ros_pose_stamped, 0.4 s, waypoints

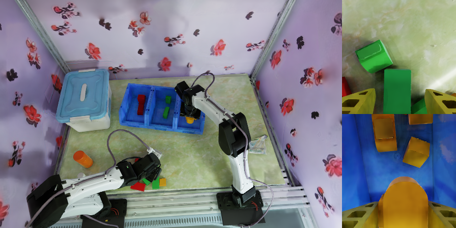R 413 -122 94, 19 -7 -98, -27 -96 2, 43. L 164 84 50, 40 -28 -87, -56 -83 1, 48. Camera -105 -3 953, 53 -2 -85, -6 -100 -2
right_pose: {position: {x: 0.4129, y: -0.1217, z: 0.0942}, orientation: {x: 0.985, y: -0.136, z: 0.099, w: 0.024}}
right_gripper: {position: 0.0425}
left_pose: {position: {x: 0.1640, y: 0.0844, z: 0.0496}, orientation: {x: 0.926, y: -0.283, z: 0.238, w: 0.077}}
left_gripper: {position: 0.0482}

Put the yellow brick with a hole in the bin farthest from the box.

right_pose: {position: {x: 0.4170, y: -0.1181, z: 0.0407}, orientation: {x: 0.989, y: -0.126, z: 0.083, w: 0.011}}
right_gripper: {position: 0.0000}
left_pose: {position: {x: 0.1656, y: 0.0839, z: 0.0417}, orientation: {x: 0.926, y: -0.293, z: 0.227, w: 0.070}}
